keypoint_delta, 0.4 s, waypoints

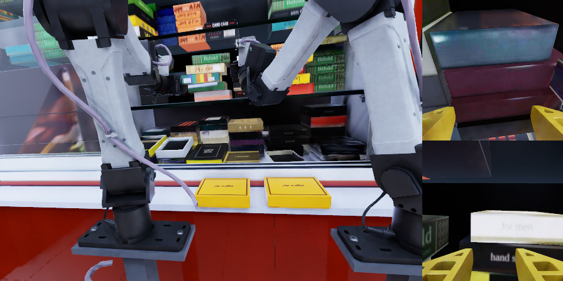R 123 -100 742, 6 -41 91, 100 -3 -8, 33. L -137 -43 776, 26 12 96, 97 1 -26, 61. Camera 14, -2 21 98, 100 8 0

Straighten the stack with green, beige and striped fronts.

R486498506483493497513495497 L526507499492495504500497499
